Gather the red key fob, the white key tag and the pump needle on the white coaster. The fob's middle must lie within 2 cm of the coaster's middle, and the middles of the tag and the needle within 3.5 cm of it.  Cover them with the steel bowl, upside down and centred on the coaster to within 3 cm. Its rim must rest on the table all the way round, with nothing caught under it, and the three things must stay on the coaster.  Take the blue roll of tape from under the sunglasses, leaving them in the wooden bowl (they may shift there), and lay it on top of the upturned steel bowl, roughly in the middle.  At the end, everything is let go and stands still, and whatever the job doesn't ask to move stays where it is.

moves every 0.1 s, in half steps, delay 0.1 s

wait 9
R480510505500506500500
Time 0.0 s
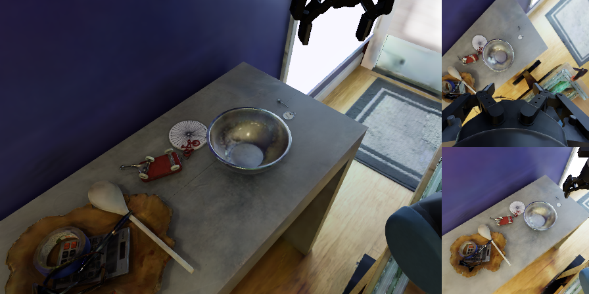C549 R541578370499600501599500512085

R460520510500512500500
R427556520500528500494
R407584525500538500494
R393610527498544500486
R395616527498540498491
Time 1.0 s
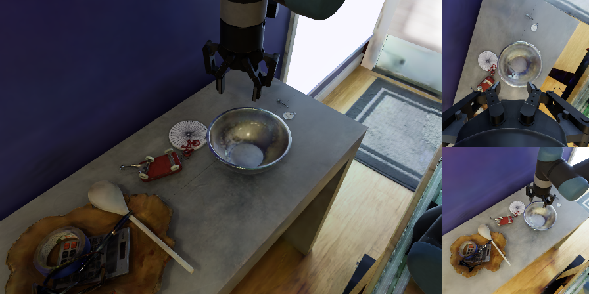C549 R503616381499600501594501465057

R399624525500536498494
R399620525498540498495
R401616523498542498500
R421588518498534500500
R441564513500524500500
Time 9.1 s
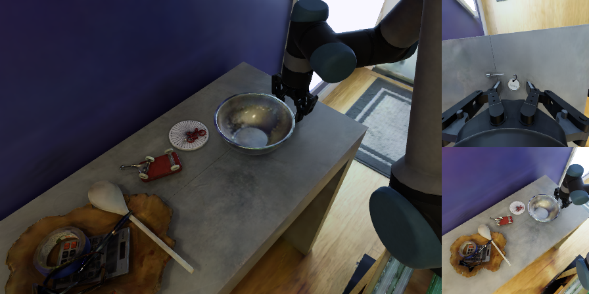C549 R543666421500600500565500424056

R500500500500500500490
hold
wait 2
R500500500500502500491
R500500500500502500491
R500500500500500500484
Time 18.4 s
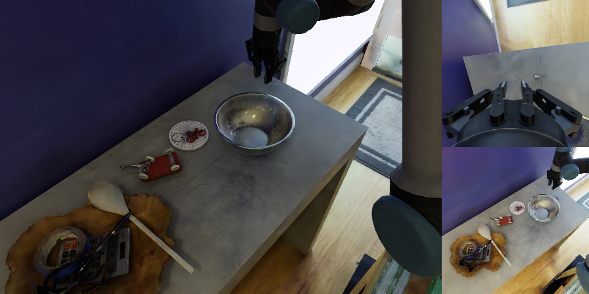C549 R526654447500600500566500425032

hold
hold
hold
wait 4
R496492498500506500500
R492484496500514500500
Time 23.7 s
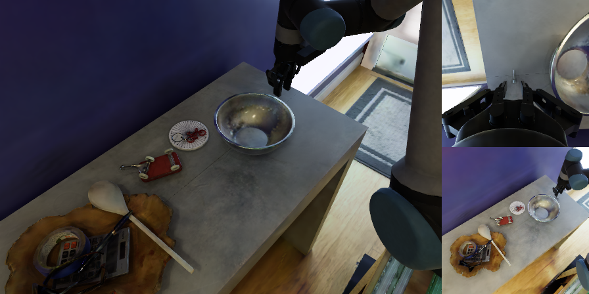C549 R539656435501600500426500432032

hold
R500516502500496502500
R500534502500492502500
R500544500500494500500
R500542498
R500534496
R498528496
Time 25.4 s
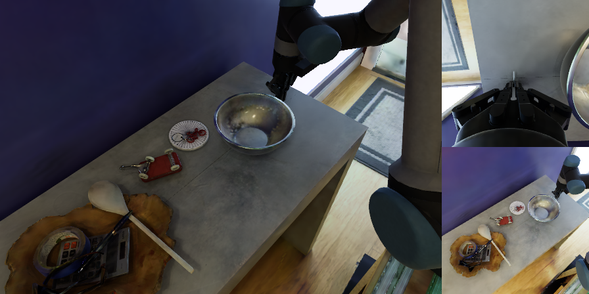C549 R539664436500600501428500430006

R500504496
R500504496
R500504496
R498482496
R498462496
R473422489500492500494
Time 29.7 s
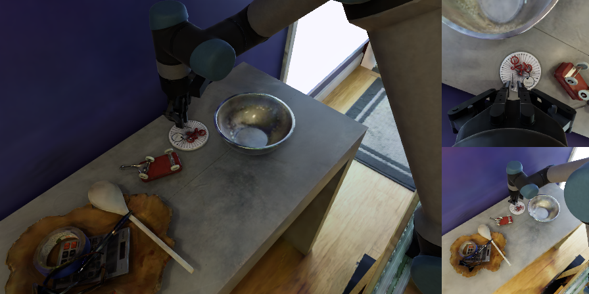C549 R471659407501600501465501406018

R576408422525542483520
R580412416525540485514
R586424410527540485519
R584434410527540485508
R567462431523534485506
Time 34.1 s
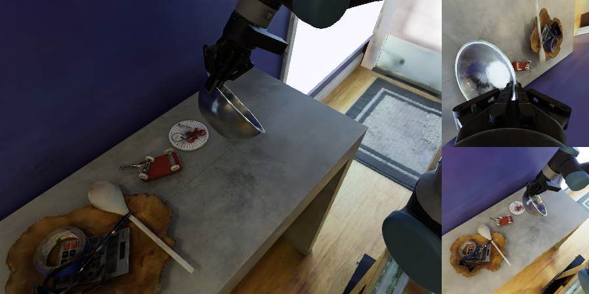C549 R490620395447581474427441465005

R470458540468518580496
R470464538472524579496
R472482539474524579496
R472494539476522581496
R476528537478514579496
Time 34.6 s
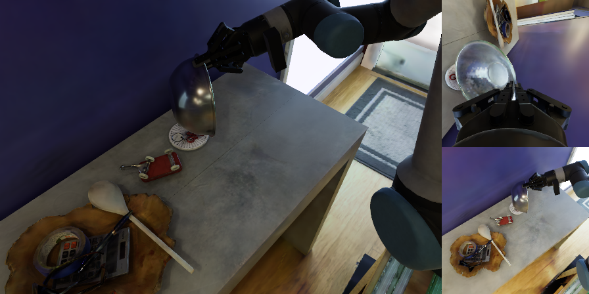C549 R483612404407525473476403492005

R478548533478510579496
R485562523485504559496
R493560512490500541496
R498552502497500522496
R498550500497500518496
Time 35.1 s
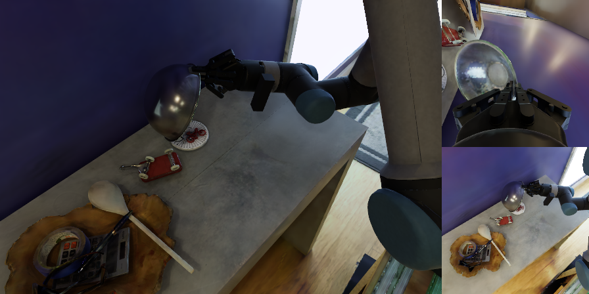C549 R480623410405476479524403506005

R498528498498500510496
R496510498
R496496500
R496496500
R498496500
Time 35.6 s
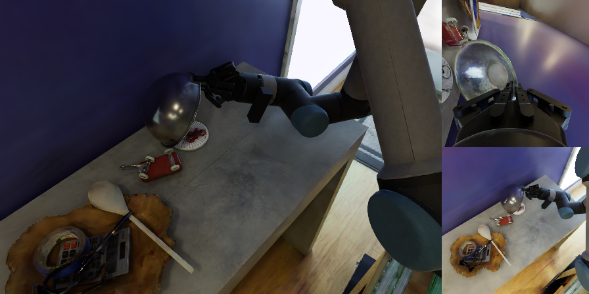C549 R480628410407470480529405507005

hold
hold
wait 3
R500508500
R500516500
R506522502503502488496
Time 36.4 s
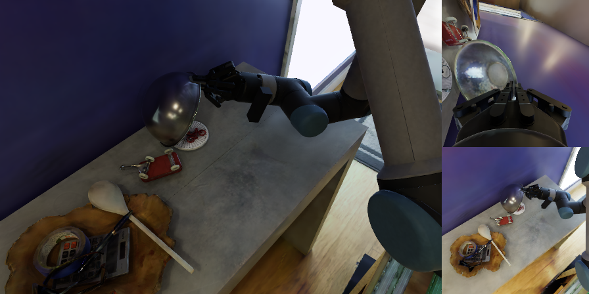C549 R480628410407470479529405507005

R512520503505502474496
R520522505508504464496
R524524505506504462494
R526526505506504464493
R526526505506502466491
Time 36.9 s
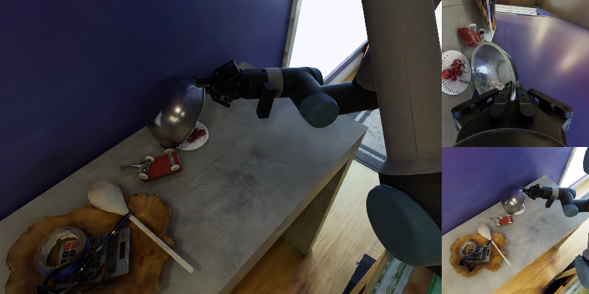C549 R483633410402491480509400501009

R526526507506502468508
R528526505504502468507
R526528503504500468537
R524530501504498468534
R520538497506494464540
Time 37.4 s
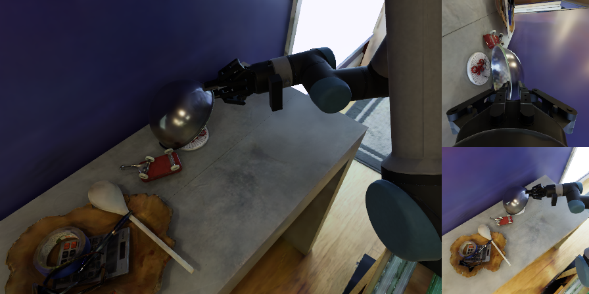C549 R488638411403517480484401496026

R518546493508492462537
R515550485508490466537
R511550479507490472524
R509542480503494482515
R507536486501498488500
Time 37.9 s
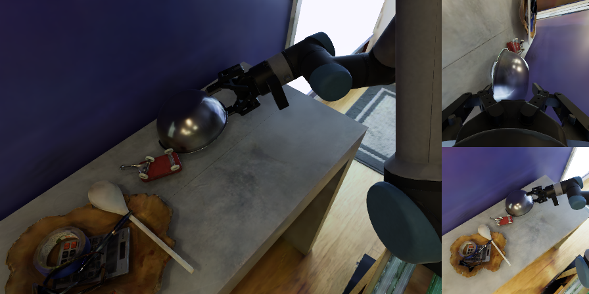C549 R491648409412542476460409489082

R507530490
R507530490500502500500
R514530491500502500500
R520528493500502496500
R536522498501502486500
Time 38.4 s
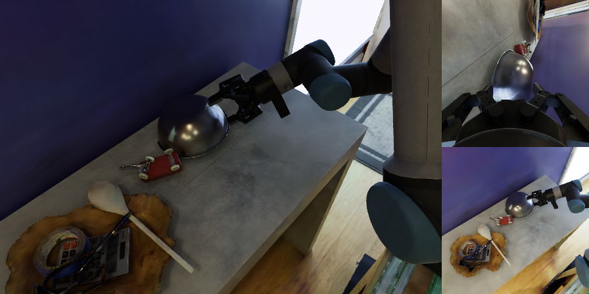C549 R493653407414545477457411488085

R546516500503502480500
R536508502503502486500
R516506501500500494500
R504504500
R504504498
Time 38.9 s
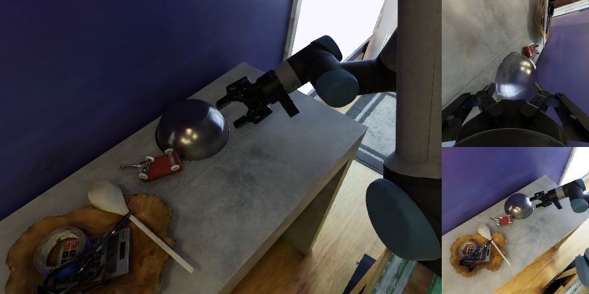C549 R499655407418553478449415486085

R504504498
R504504500
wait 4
R504482500502500496500
R506460500504500492500
R510424500509500472500
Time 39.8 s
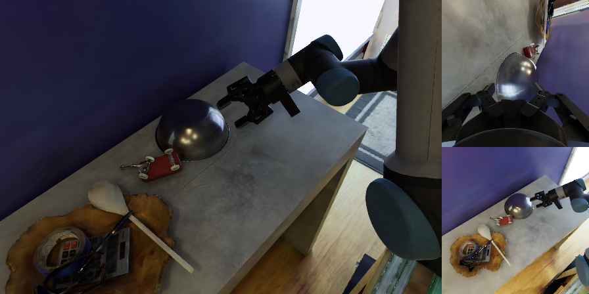C549 R500654407419554478448416486085

R510404496512500455500
R468418460518484455500
R424448424520464467500
R391478397521450475490
R391482395523450475490
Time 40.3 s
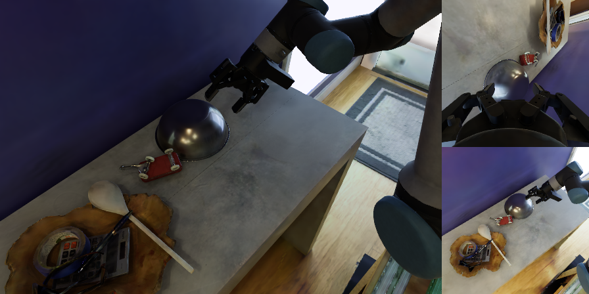C549 R493640399440577477430436469084

R389488395521452477481
R389490395519454479489
R387494396517456479481
R389498395519458479490
R389500395519460479481
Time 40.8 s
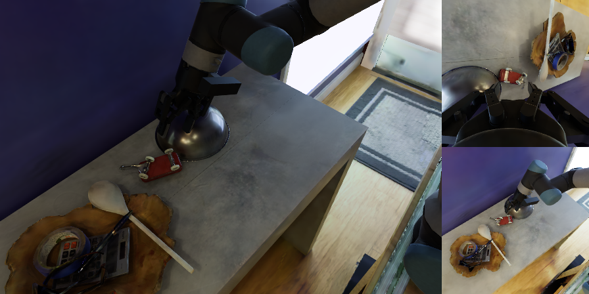C549 R471638377463588472436454439063

R389500395517460481489
R389502395517458479480
R389502393517456479490
R391504393519454477489
R391504393519454477500
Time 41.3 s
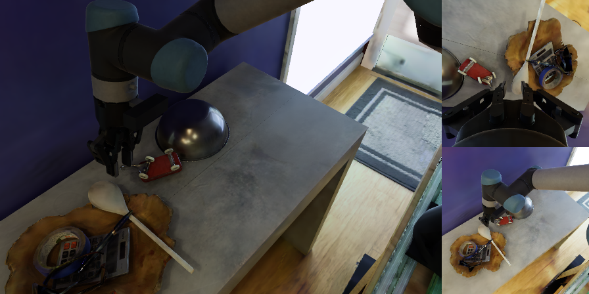C549 R446638354487596477455474415034

R395504399521448475500
R397504403523444473500
R422504426517458479500
R443504445509476488500
R475502473504492496500
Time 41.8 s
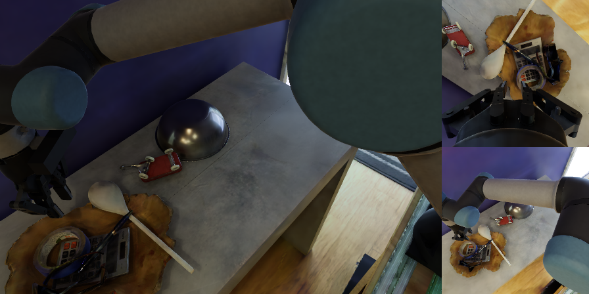C549 R422639332513599494489495401032

R487500485
R500500494
R498500494
R498500494
R498500496
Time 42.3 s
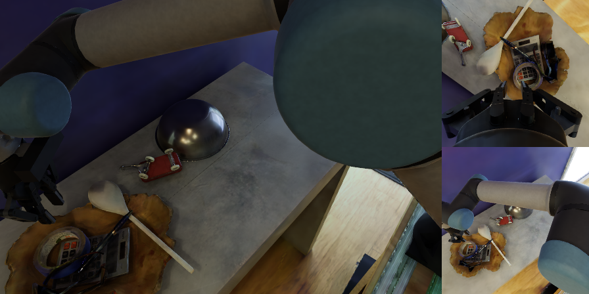C549 R419639330515599495492496400032

hold
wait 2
R502518498
R504536498
R508556498
R510562498
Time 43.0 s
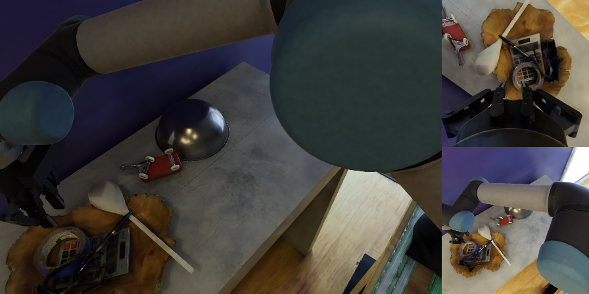C549 R419643329515599495492496400032

R512562497
R510558498
R508544498
R506534498
R506518498
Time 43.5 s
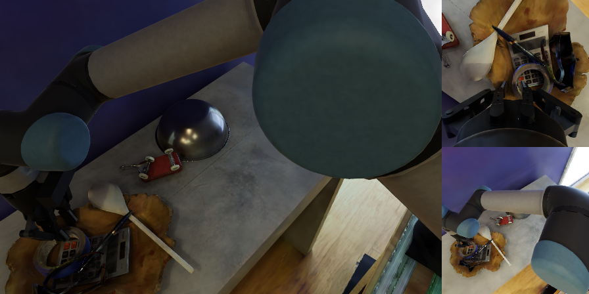C549 R421654329514599495492497400032

R504510500
R504506500498500500468
R504504500498500500468
R504504500500500500470
R502502502500500500485
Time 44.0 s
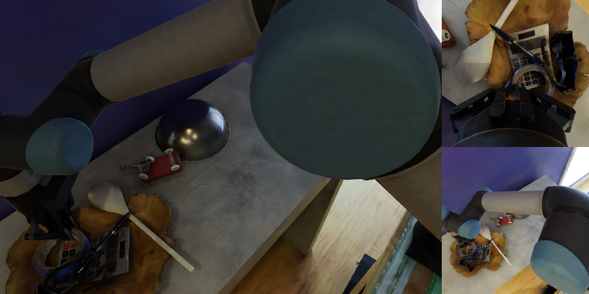C549 R421656328514599495492496400014

R502500502500500500487
R502500500500500500487
R502500502500500500487
hold
hold
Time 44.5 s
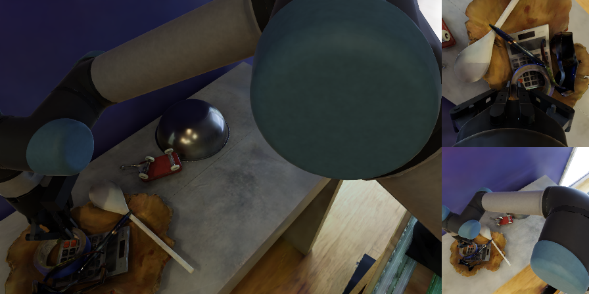C549 R421656328514599495492496400013

hold
R496492508
R495484512
R491474518
R491466520
R491440518
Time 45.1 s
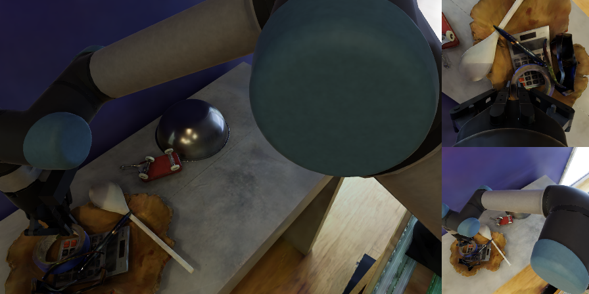C549 R421655330515599495492496400013

R491418516
R518428547
R546450584502500506490
R574470616502500508490
R580474626502500510490
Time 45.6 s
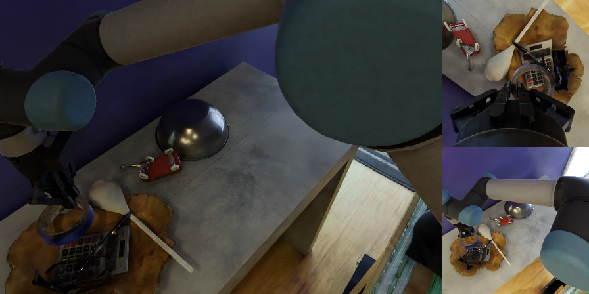C549 R426643341514599495492496400013

R585480632502500508490
R587482632504500508490
R587482632504500506490
R589482632502500506490
R587482632502500508490
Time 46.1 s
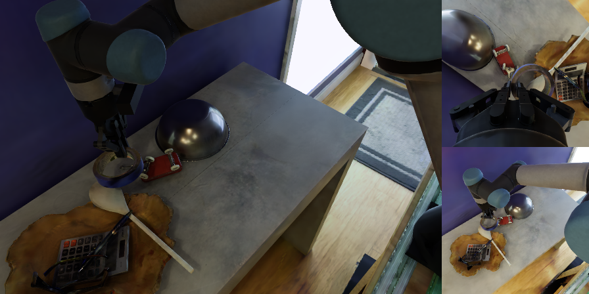C549 R446640370509600497492498400013

R587484632502500508490
R587486630502500508490
R589488630502500506490
R586492626502500508490
R582494624504500508490
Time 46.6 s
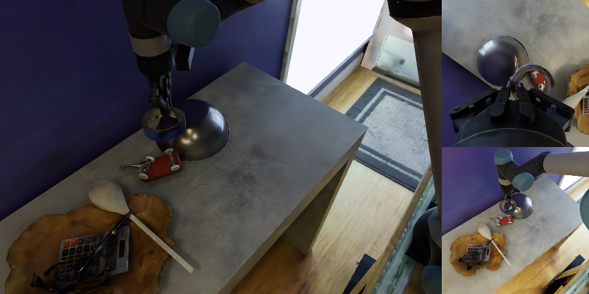C549 R467638400504600498492498400013

R563498595502500508490
R545500568
R520500531
R507496514
hold
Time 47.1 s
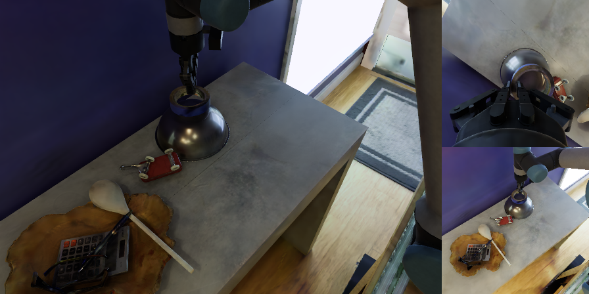C549 R478639416501600499492499400013

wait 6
R498512502
R498528500
R498534500
R500530498
R502518498500500500521
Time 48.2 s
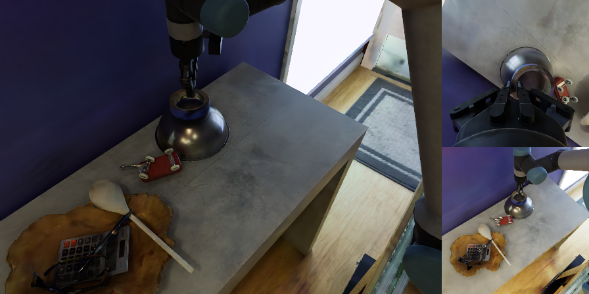C549 R478642417500600500492500400013

R502512496500500500521
R502508496500500500521
R502506498500500500511
R502506498
R502504496
